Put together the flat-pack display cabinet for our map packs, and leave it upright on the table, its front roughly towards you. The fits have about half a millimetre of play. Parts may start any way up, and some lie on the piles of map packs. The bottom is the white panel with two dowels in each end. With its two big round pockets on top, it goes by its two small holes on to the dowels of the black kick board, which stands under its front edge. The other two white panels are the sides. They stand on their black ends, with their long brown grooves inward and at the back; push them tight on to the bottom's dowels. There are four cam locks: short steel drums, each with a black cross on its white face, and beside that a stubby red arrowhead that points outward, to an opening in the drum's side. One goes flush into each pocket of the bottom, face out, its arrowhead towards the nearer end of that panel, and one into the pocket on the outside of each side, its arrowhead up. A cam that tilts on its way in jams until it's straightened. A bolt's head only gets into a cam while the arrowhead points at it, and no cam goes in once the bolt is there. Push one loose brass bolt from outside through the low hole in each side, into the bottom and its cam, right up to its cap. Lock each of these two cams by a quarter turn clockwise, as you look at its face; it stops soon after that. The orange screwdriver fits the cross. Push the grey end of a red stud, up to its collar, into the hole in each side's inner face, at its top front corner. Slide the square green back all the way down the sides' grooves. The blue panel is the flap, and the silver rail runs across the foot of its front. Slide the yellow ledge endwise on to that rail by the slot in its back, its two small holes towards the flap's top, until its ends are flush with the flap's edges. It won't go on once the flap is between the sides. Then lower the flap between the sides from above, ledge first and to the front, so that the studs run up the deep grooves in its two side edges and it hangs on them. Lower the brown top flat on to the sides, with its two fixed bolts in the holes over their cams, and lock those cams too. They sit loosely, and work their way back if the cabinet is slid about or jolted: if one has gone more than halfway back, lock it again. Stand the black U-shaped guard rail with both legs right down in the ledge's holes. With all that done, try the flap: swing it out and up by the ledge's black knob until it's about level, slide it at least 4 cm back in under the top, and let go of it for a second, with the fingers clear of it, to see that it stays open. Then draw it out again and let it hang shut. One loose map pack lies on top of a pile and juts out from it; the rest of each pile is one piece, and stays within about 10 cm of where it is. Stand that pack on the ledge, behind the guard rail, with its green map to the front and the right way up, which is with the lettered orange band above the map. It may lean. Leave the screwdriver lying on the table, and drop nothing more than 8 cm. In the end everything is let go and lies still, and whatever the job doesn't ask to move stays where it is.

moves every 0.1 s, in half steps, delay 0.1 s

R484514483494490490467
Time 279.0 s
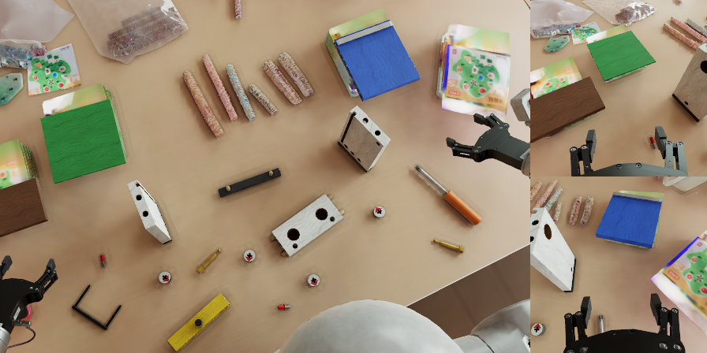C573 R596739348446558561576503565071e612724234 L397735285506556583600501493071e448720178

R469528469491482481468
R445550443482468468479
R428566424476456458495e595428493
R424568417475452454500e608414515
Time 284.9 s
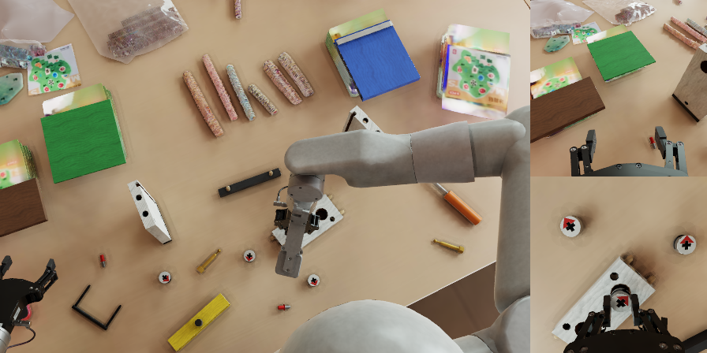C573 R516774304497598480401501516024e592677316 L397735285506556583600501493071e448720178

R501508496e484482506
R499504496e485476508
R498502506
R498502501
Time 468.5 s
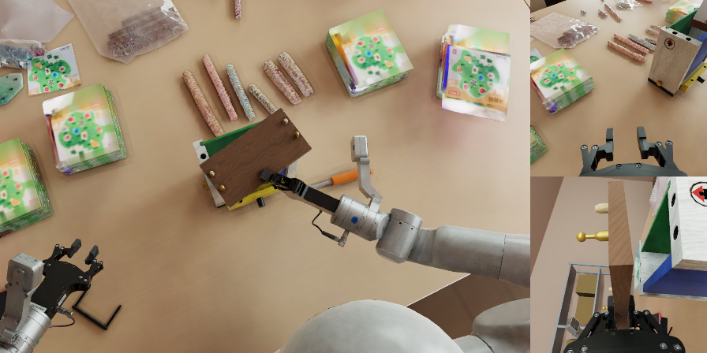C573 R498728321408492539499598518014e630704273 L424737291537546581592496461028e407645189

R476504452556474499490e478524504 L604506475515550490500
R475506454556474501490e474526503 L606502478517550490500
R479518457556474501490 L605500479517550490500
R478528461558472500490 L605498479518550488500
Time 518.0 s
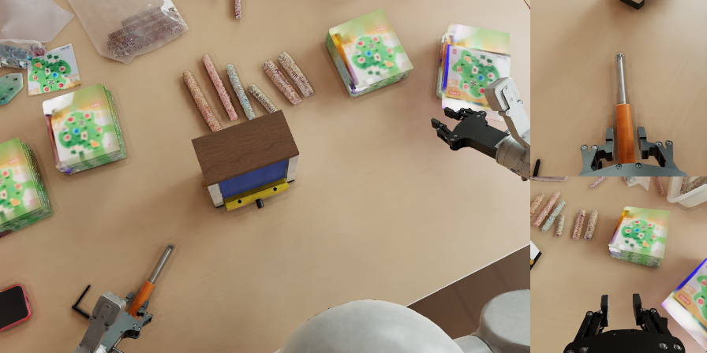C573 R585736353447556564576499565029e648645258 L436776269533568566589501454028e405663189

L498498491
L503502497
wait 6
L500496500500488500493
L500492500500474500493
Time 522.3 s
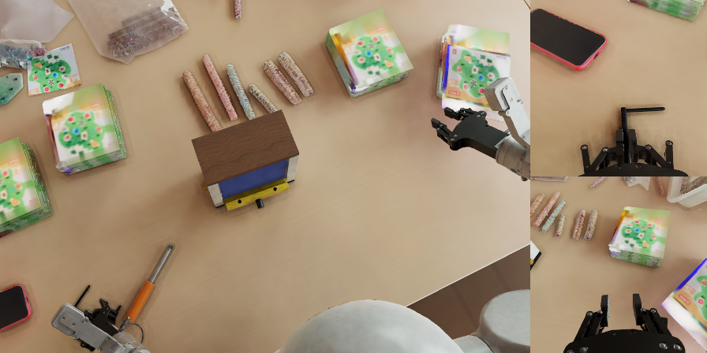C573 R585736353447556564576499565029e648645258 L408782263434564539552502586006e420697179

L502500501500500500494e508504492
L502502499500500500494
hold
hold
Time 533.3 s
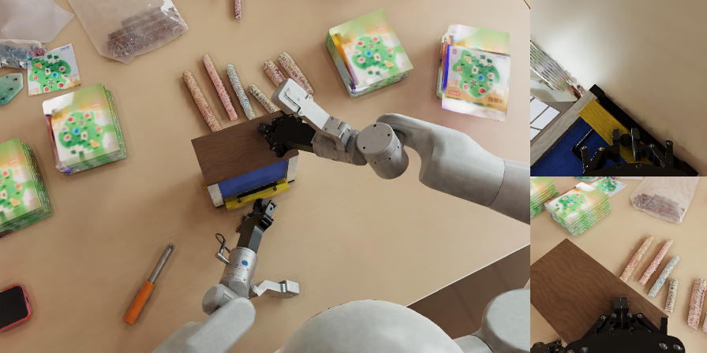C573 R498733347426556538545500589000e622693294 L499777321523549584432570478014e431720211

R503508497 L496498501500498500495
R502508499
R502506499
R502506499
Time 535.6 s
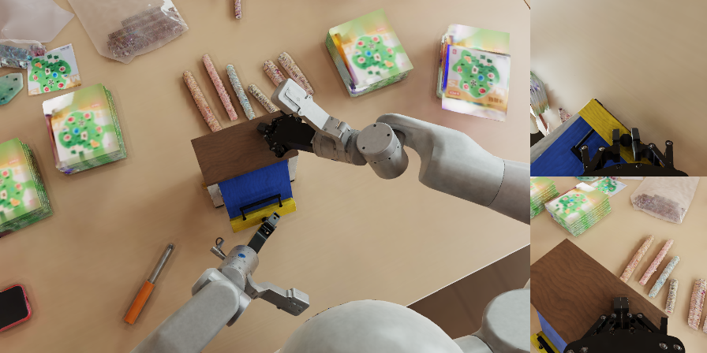C573 R498733347426556538545500589000e622693294 L503769308531576557444564447014e428717213

R502508499 L517456467463502485490
R502508499 L516454473463502485490
R502508499 L515452477463502485490
R502508499 L513450483464502486490
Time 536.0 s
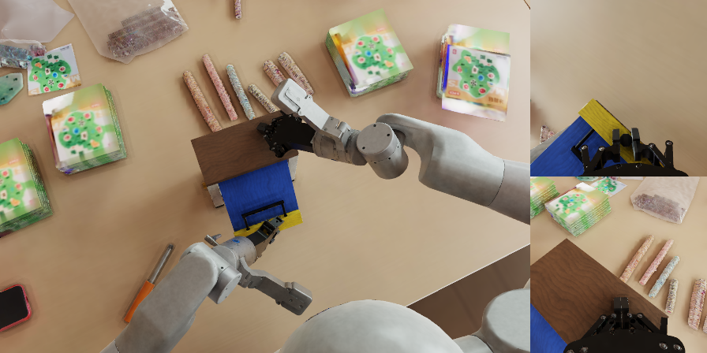C573 R498733347426556538545500589000e622693294 L505760301540585534451551430014e427716221

R503506497 L510450486465502484490e485472562
R502506499 L509448490463502484490e460440576
R502508499 L500450494461502489490
R503508497 L498448499463502490490
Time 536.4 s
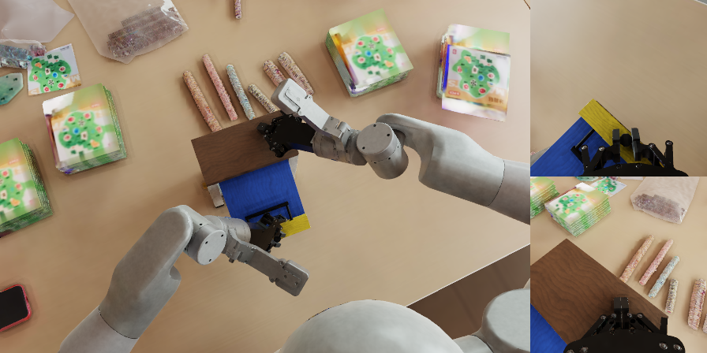C573 R498733347426556538545499589000e622693294 L507749297552585508456535417014e424709233

R503508497 L496448505464502488490
R502506499 L493450510463502490490e475408566
R503506497 L492452514463502490490
R503508497 L488460520471500492490
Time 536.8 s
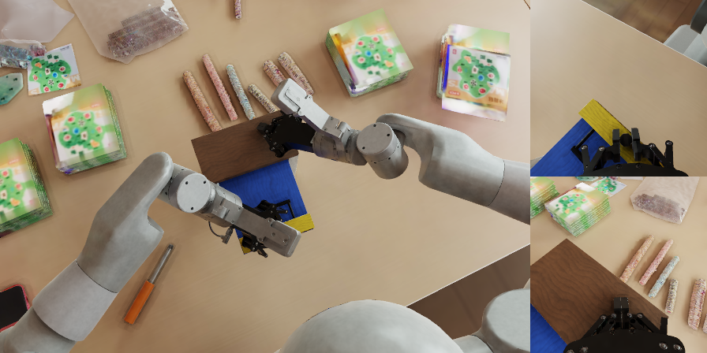C573 R498733347426556538545500589000e622693294 L508737297560578483458513410014e419693247

R502508499 L489468524475500493490
R503506497 L492486514487502496490e500448529
R503506497 L493500509
R502508499 L501504498
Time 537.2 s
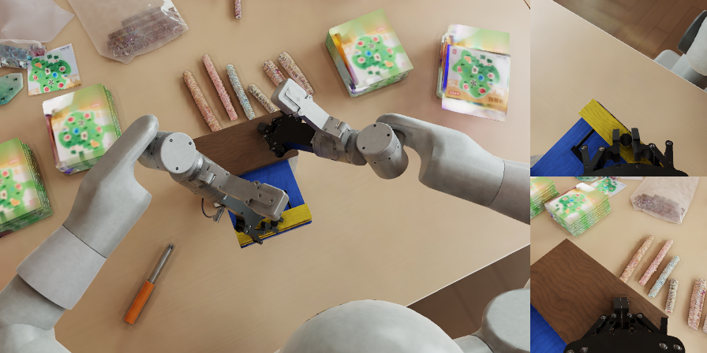C573 R498733347426556538545500589000e622693294 L506732300564572473458502409014e418681254

R503508497
R503506497
R502506499
R502506499
R502506499
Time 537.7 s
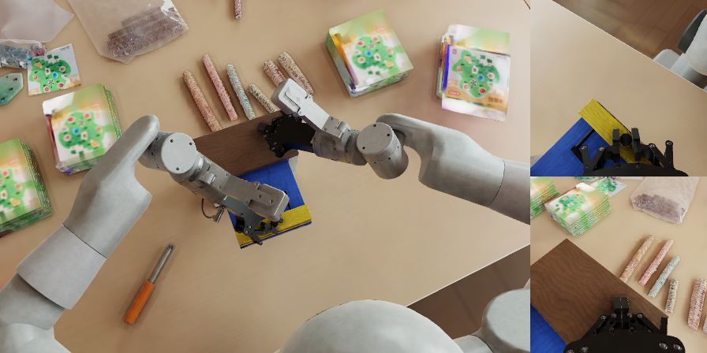C573 R498733347426556538545500589000e622693294 L506732300564572472458502409014e418680255

R502506499
R503506497
R503506497
R502506499
R502506499
R503506497 L496496513496500499490
R503506497 L493492525492500498490
R502506499 L486496536
R501506498 L482500541
R501506496 L485502537
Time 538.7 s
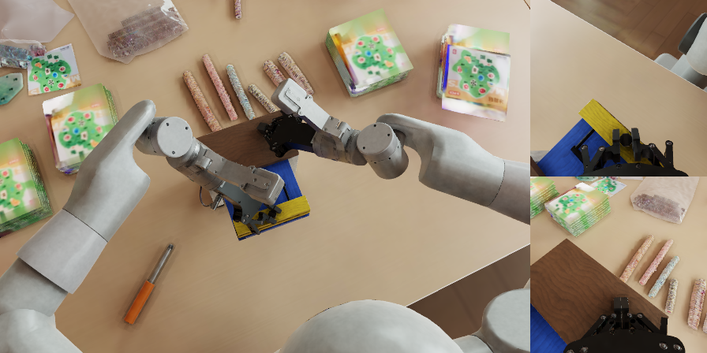C573 R498733347426556538545499589000e622693294 L505731305565570470458500409014e420676259

R502506499 L488504534501500502490
R502506499 L493506519505500504490
R502506499 L496508507509500505490
R502506499 L497508497512500503490e489468495
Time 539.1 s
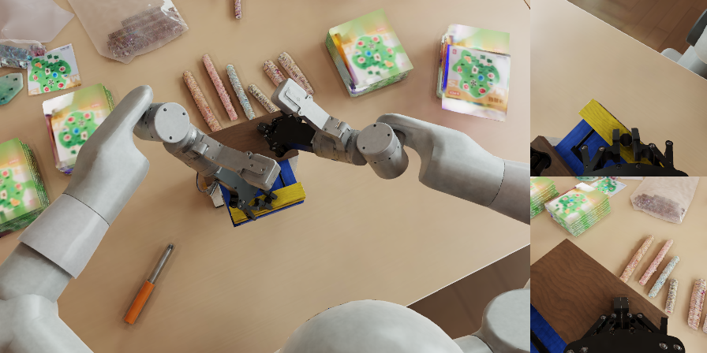C573 R498733347426556538545500589000e622693294 L503732311564571471458502409014e423671263

R502506499 L497510497512500503490e488460492
R503506497 L493506496507500506490
R503506497 L495502496
R502506499 L496502499
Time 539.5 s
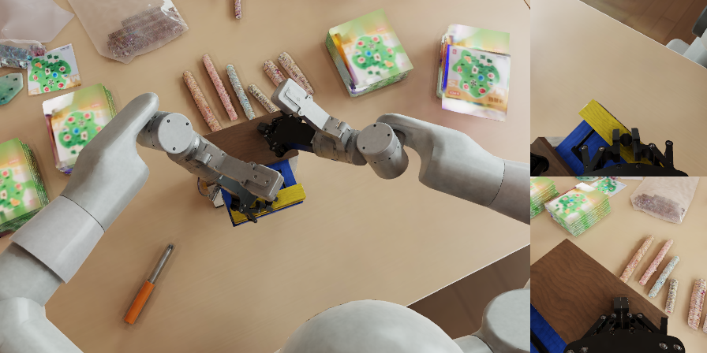C573 R498733347426556538545500589000e622693294 L504733310563574476457507410014e421666262

R502506499 L496502501
R503506497 L496502501
R503506497 L496502499
R502506499
R502506499
R501506496
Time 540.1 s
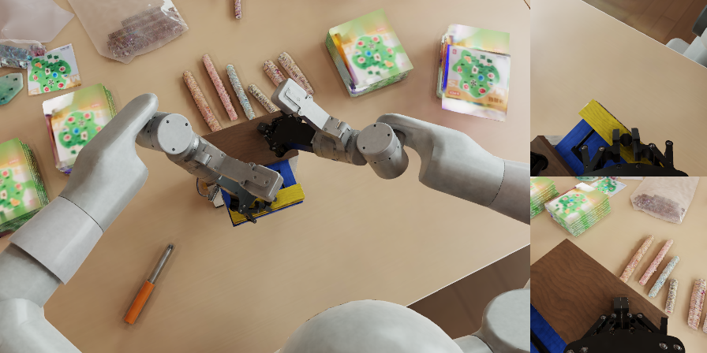C573 R498733347426556538545499589000e622693294 L503733310562574476458506410014e421666261

R501506496
R502506499
R502506499
R503506497
R503506497 L500500500500500500519
R501506498 L500500500500500500519
R501506498 L500500500500500500514
R502506499
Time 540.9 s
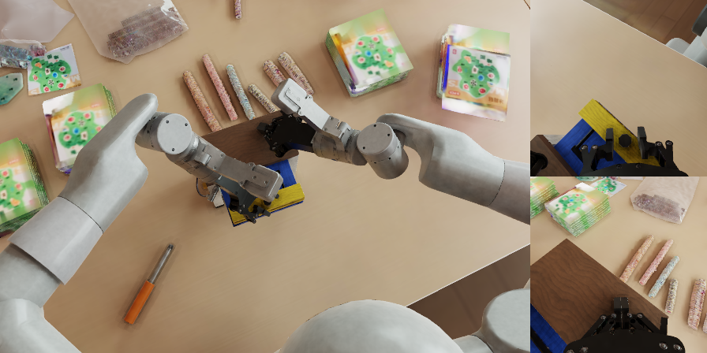C573 R498733347426556538545500589000e622693294 L503733310562575476458506410029e421666261

R502506499
R502506499
R502506499
R503484497 L498482501
R503462497 L495462503
R500464500 L496450505
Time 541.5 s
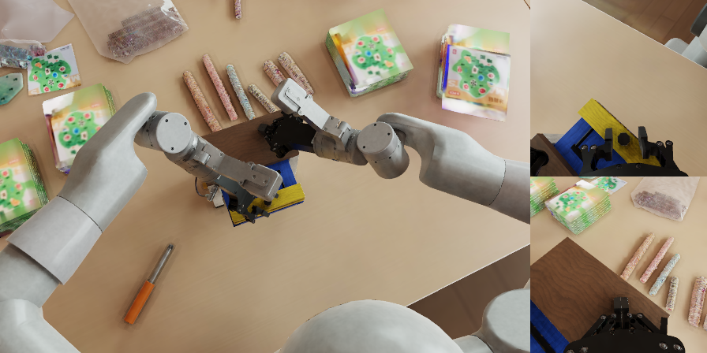C573 R498733346427558537545501589000e622693295 L502731310562575476458506410031e420665261

R496474507 L496450505
R497490503 L497470503e500468500
R497490503 L499490502e501476502
R497490503
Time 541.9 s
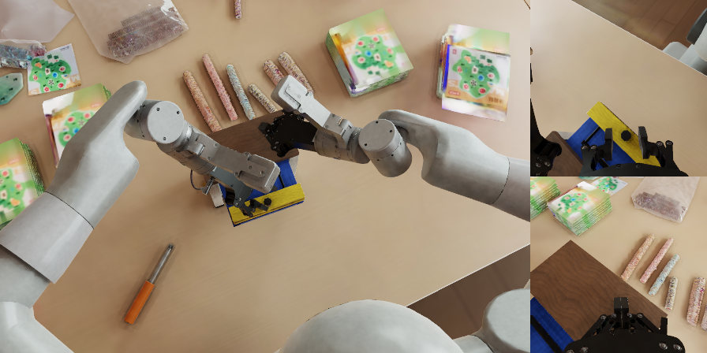C573 R498731346427558537545500589000e623692295 L501723311562574476458506409031e420660261

R497490503
R498492501 L504498499
R499494502 L504498499
R499496502
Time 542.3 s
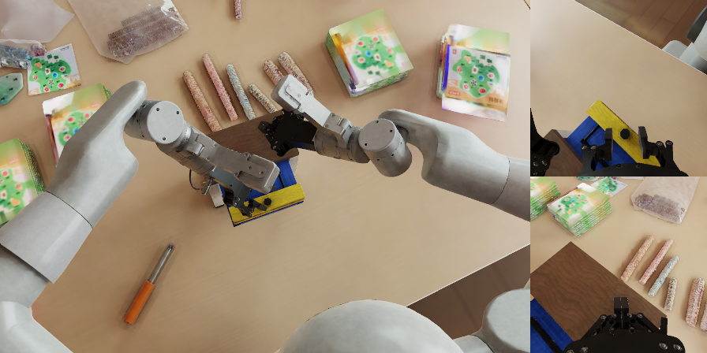C573 R498730346427557537545500589000e622692295 L501724311562575476458506409031e420660261

hold
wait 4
R500516500 L500514500498500499500
R498532501 L502526499494500498500
R499536498 L502534499494500498500
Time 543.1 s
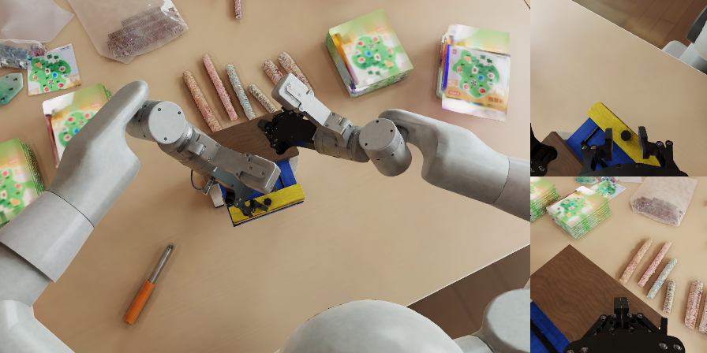C573 R498730347427556538546499589000e622692295 L502725311562574476458506410031e421660261

R499526496 L502534499494500500500e515498514
R501514496 L502536501494500500500e516494517
R501510496 L499534502496500501500
R501510496 L498520501496500501477
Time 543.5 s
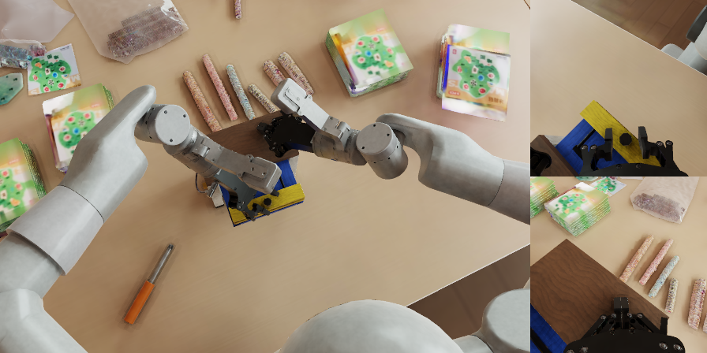C573 R497733347426556538546500589000e622693295 L503732311563573472457503410031e423661264

R503508497 L498508499498500499477
R503508497 L499502502500500500486
R501510496 L500502500500500500495
R501508496 L498502499500500500494
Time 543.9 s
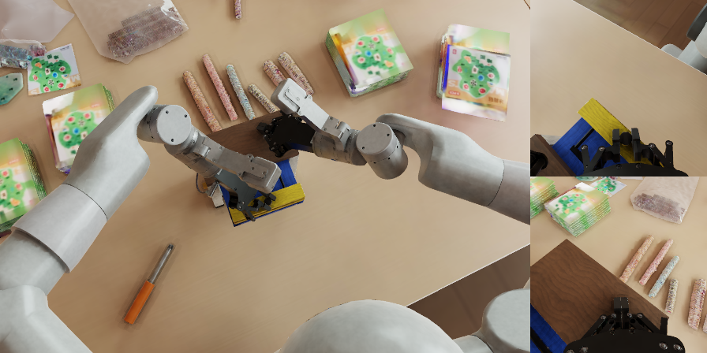C573 R497733347426556538546500589000e622693295 L503733311563572471457502410014e424662265

R503508497 L498502501500500500494
R502508499 L500502500
R501506498
R501506496
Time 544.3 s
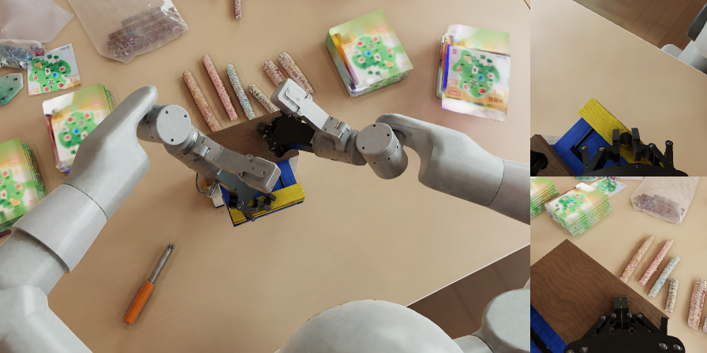C573 R497733347426556538546499589000e622693294 L503733311563572471457502410014e424662265

R503508497
R502508499
R502506499
R503508497
R503508497
R501506498
R501506498
R503508497
R503508497
R502506499
R501506496 L498494501490500497490
R501508496 L497486503483500493490
R502508499 L501488496487500494490
R502506499 L504492485492500498490e505482504
R502506499 L510494470e495470496
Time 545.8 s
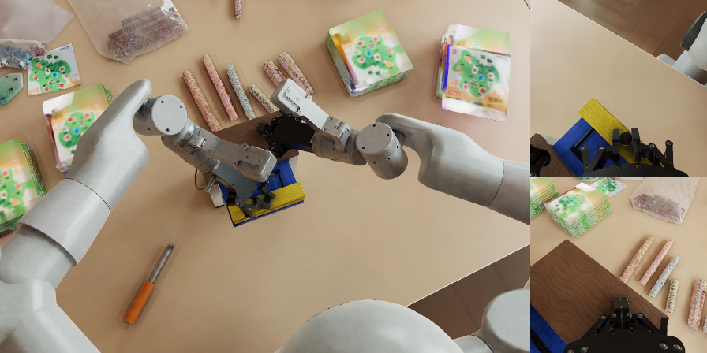C573 R497733347426556538546500589000e622693295 L503731310566567466458496410014e425663266

R502506499 L511498461
R501506498 L512500458502502501490
R501506498 L511502460504502501490
R502506499 L509510467509502505490
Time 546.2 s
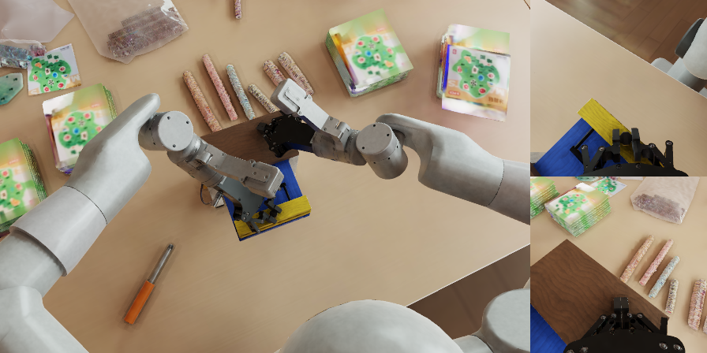C573 R497733347426556538546500589000e622693295 L506732304565568466457496410014e423659264

R502506499 L507516475515500506490e486470484
R502506499 L503508482510500503490e493476490
R502506499 L497500489
R501506498 L499496498
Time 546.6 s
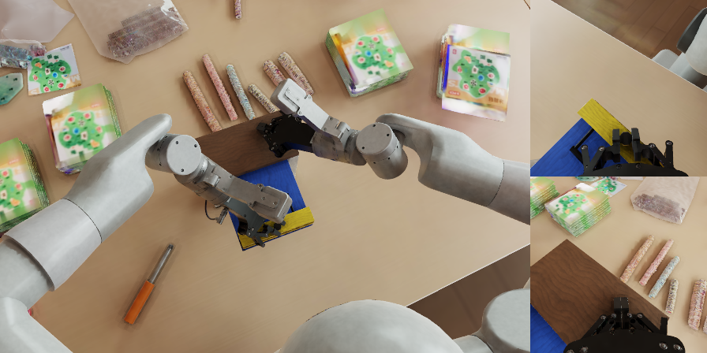C573 R497733347426556538546500589000e622693295 L507734299563572471457501410014e421656262

R501506498
R502506499
R502506499
R502506499
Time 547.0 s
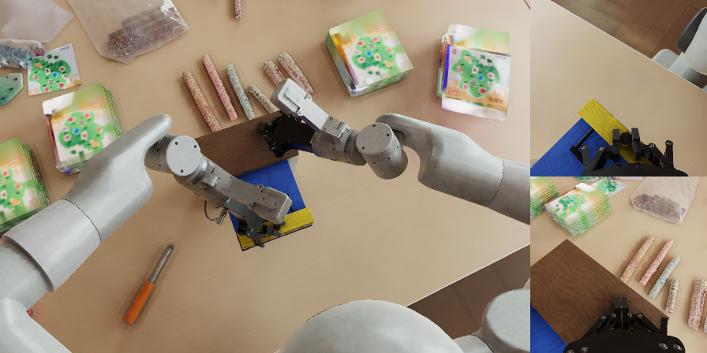C573 R497733347426556538545500589000e622693295 L507734299563572471457501410014e421655261

R502506499
R502506499
R502506499
R502506499
R502506499
R502506499
R502506499 L502516494511500505490
R502506499 L505530489523500508490
R502506499 L506540487530500510490
R502506499 L505546489534500512490
R502506499 L503548490536502514490
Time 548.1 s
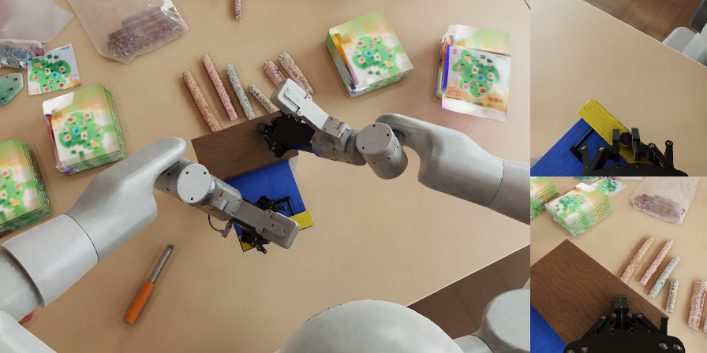C573 R497733347426556538545500589000e622693295 L508741298558580486457515411014e418654258

R502506499 L501552496536502514490
R502506499 L499552502536500514490e490522491
R502506499 L497554503537500515490e490532493
R502506499 L498552508538500513490
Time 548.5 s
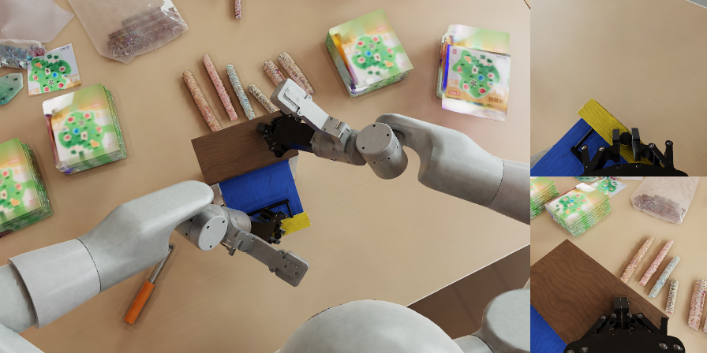C573 R497733347426556538545500589000e622693295 L507752299549587510454535419014e417656257

R502506499 L497552510536500512490
R503506497 L494552515536500514490
R503506497 L491550518536500514490
R502508499 L490548522537500515490
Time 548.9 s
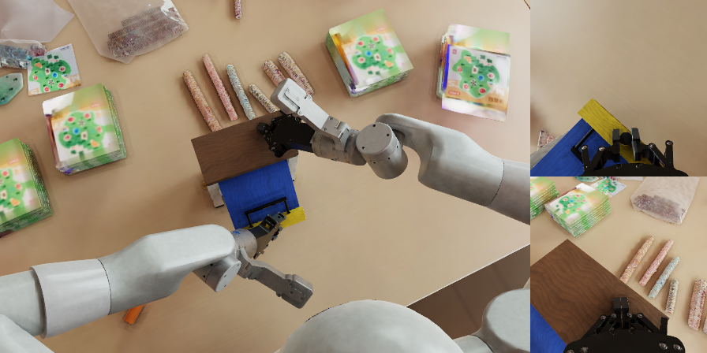C573 R497733347426556538546500589000e622693295 L506761304540585535450552431014e417662258

R502508499 L488548528537500515490e514560510
R503506497 L488544530537500515490e513568506
R502506499 L489540532537500515490
R502506499 L488536536537500515490
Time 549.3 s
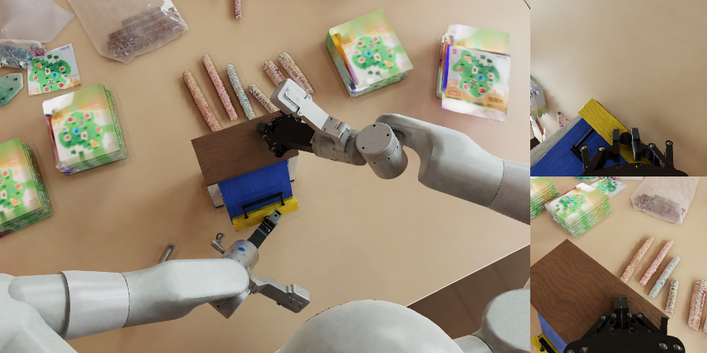C573 R497733347426556538545500589000e622693295 L503770310531575559443564449014e420672260

R502506499 L487534540537500515490e521566500
R502506499 L488526534530500512490e513562491
R502506499 L491520526523498508490
R502506499 L496510515513500504490
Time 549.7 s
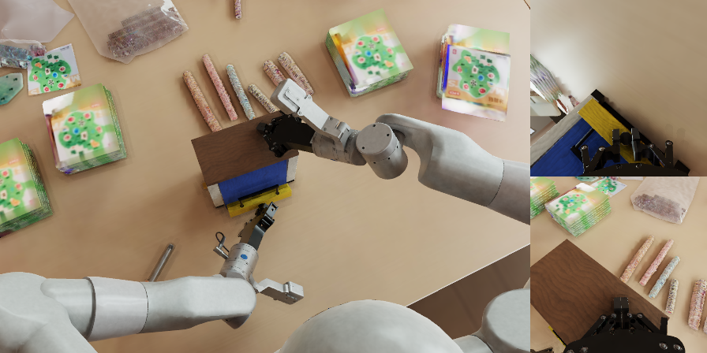C573 R497733347426556538545500589000e622693295 L500775318525560576436569466014e424683261

R502506499 L499506504
R502506499
R502506499
R502506499
R502506499
R502506499
R502506499
R502506499
R502506499
R502506499
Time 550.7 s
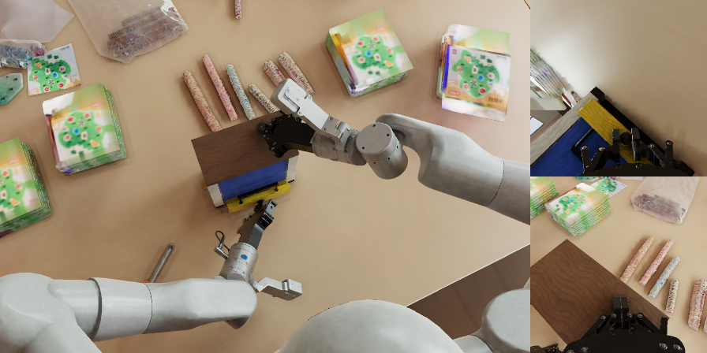C573 R497733347426556538545500589000e622693295 L499776320524557578436570469014e425686260

R502506499
R502506499
R502506499 L499502496496500499490
R502506499 L498502491494500498490
R501506498 L496504499500500500490
R501506498 L493506509508500502490e495526480
R502506499 L494506507505500504514e493524479
R502506499 L496504499500498500510
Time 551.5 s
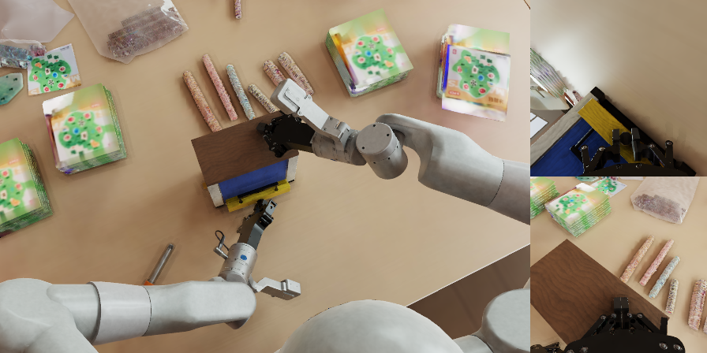C573 R497733347426556538545500589000e622693295 L499776320524556579435570471014e425687259

R502506499 L498500501500498500506
R502506499 L498496506
R502506499 L498494506
R502506499 L499494504
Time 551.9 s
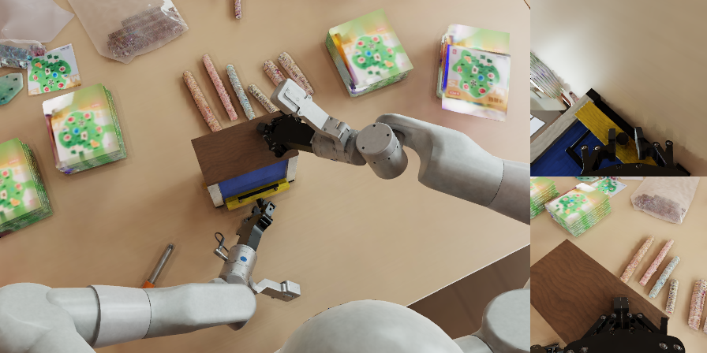C573 R497733347426556538545500589000e622693295 L499777320524557579435569470023e424688258

R503490497 L494486490
R503474497 L492478475
R501460498 L488476468
R498448506 L489476466e470498465
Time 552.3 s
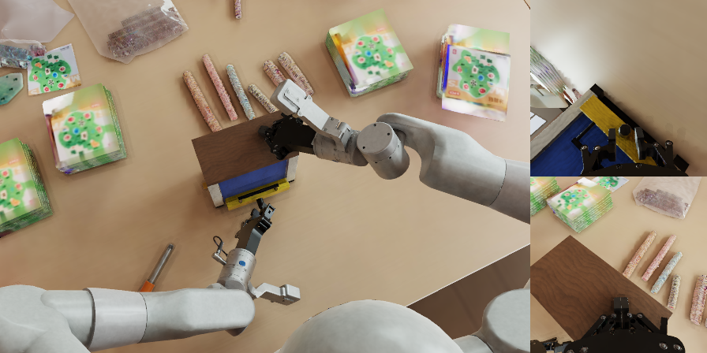C573 R498733345427558536545501589000e622693295 L498774317524556579435570470023e423687257

R498460508 L491486481e476504468
R498476508 L494500490
R496486505
R496486507
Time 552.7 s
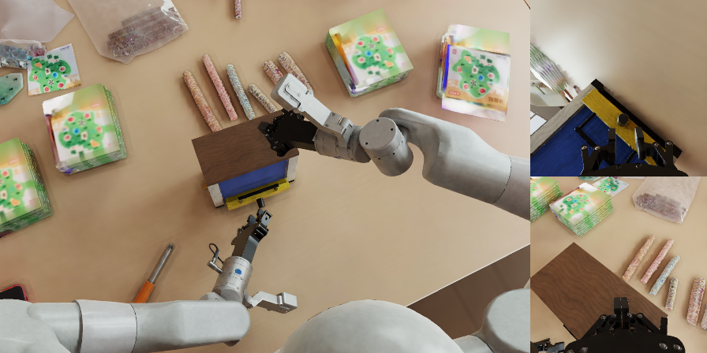C573 R498729345427558536545501589000e623691295 L497772313523556579435570470023e419687253

R496486507
R496486505
R499490504
R499494502
R499496502
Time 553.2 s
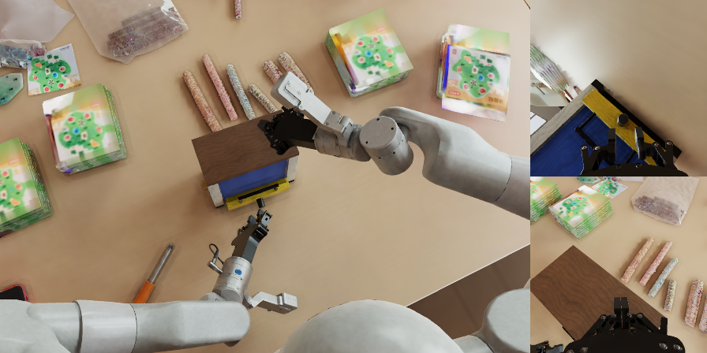C573 R498727346427557537545500589000e622691295 L497772313523556579435570470023e419687253

hold
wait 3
L501502504492506506500
L502502509482510514500
L503494518475518524500
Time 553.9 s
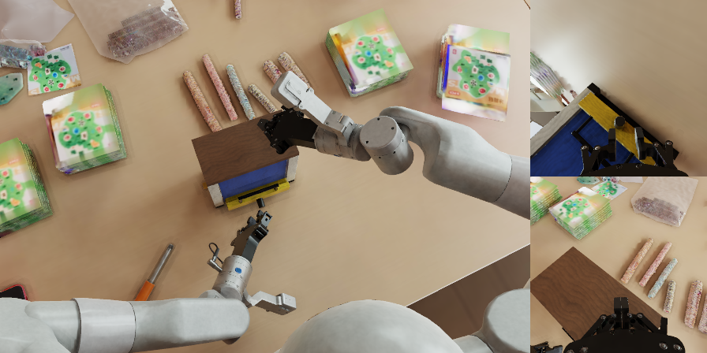C573 R498727346427557537545500589000e622691295 L496773313523561576432566467023e420685254

L507494521469524531500e514442539
L505490528471522529500e519452536
L504490530474518526500
L505502528484514519500
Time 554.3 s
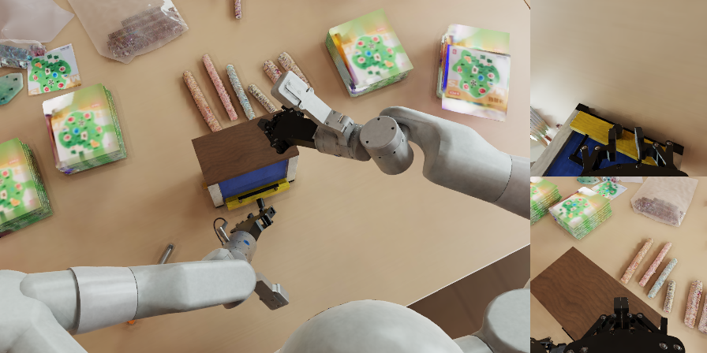C573 R498727346427557537545500589000e622691295 L497774315518582554416542465023e423675262

L507512529493508509500
L505524520497502503500
L507524521
L506516510500500500488
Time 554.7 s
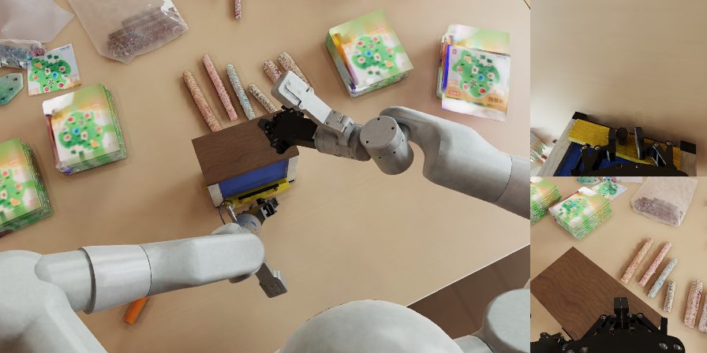C573 R498727346427557537545500589000e622691295 L498777320515586549412535467023e427673267

L501506502499500502488
L500502500499500502492
hold
hold
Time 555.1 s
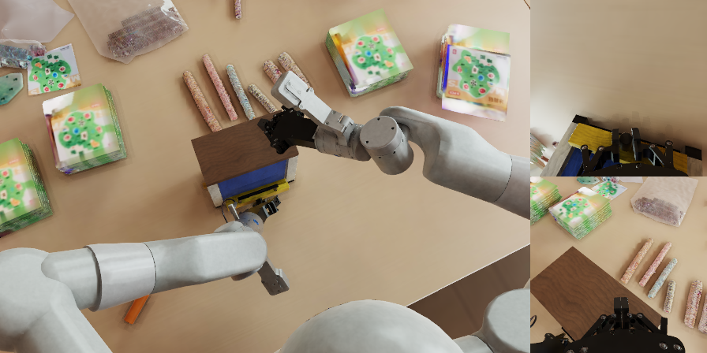C573 R498727346427557537545500589000e622691295 L499778321516586549412535468015e428674267

hold
L498502499500500500506
hold
hold
hold
L498502499
L494502498
L494500498
L497500497
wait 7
L498502499500500500514
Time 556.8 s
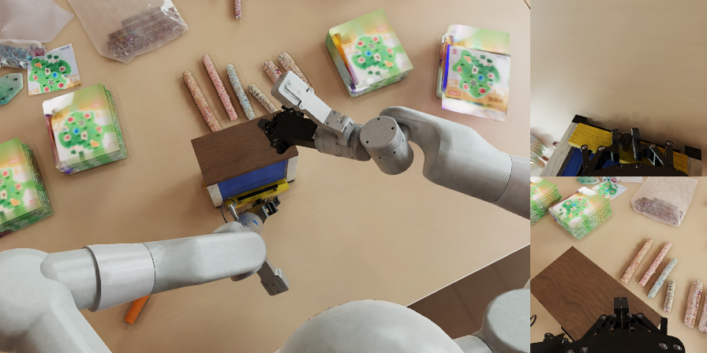C573 R498727346427557537545500589000e622691295 L499778321516586549412535468015e428674267

hold
L499500502500500500496
L503496503500500500490
L503498503500500500493
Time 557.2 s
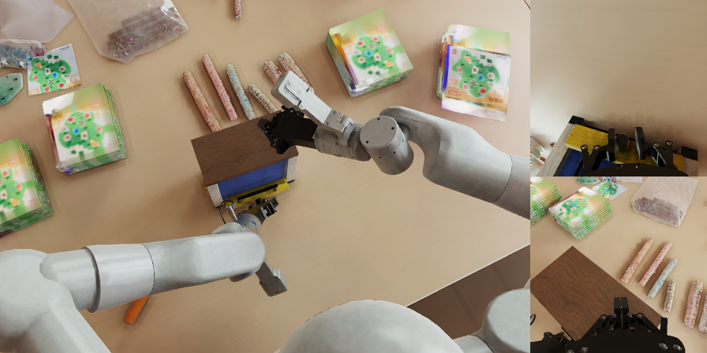C573 R498727346427557537545500589000e622691295 L498778320515586549412534467021e428674267

hold
hold
hold
L498498499
L496498499
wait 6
L498500499500500500507
L498500499500500500507
L500500500500500500505
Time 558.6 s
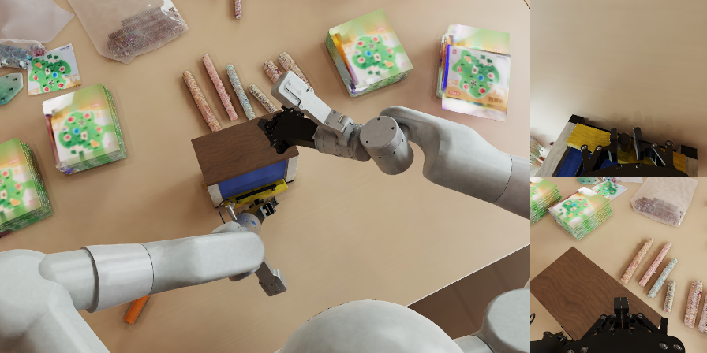C573 R498727346427557537545500589000e622691295 L497778320515586549412534467021e428674267

hold
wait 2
L500486492
L496472484
L492466483
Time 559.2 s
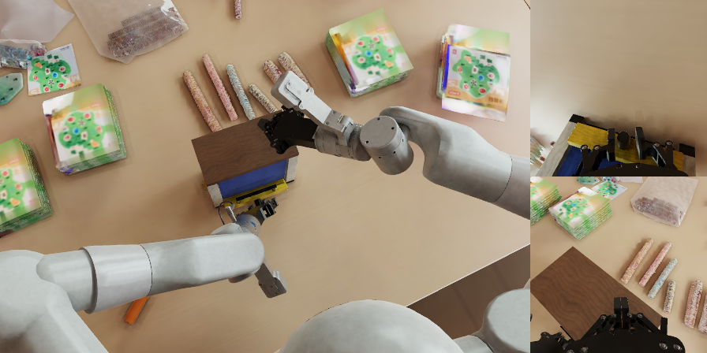C573 R498727346427557537545500589000e622691295 L497776319515586549412534467024e427673266

L492466483
L496480491
L499492498
L500498500
